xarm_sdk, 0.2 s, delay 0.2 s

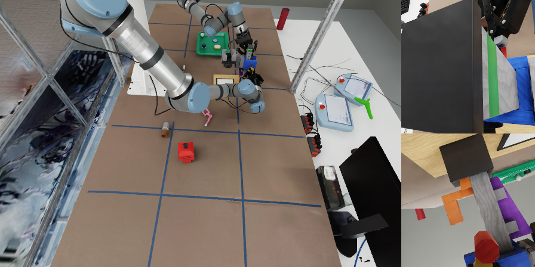R 673 -29 169, -2 100 -1, -96 -2 29, 24. L 668 73 195, 46 -25 -85, -88 -2 -47, 27. Camera 410 -1103 1005, -3 57 -82, 100 6 1
right.set_servo_cartesian([673.1, -28.8, 168.7, 91.2, 73.2, -177.5])
right.set_gripper_position(232)
left.set_servo_cartesian([668.0, 73.2, 195.0, -151.3, -13.2, -95.6])
left.set_gripper_position(260)

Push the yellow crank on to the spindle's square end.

right.set_servo_cartesian([673.1, -28.7, 168.9, 91.1, 73.2, -177.6])
right.set_gripper_position(0)
left.set_servo_cartesian([667.7, 67.6, 195.1, -151.3, -13.2, -95.7])
left.set_gripper_position(0)
